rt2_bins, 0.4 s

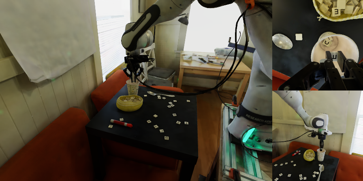R 637 -117 123, -3 1 -100, 79 62 -2, 17. Camera 206 666 520, 41 -78 -47, -88 -47 1

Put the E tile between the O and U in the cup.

0 128 128 112 127 128 128 255
